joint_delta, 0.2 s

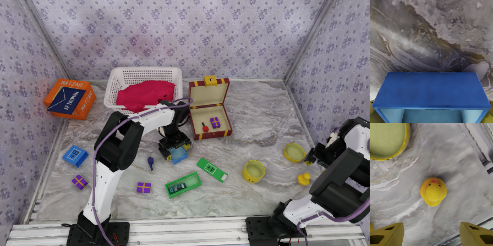R joints -44 85 63 -67 -1 -4, 179 -476 113, 0 0 -100, -65 -76 0, 49. L joints -38 129 96 -63 15 -67, 300 35 20, -22 -14 -97, 53 -85 1, 69. Camera -122 35 848, 57 -4 -82, -4 -100 2

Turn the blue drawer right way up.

R500500500500500500499 L500504500501503501492
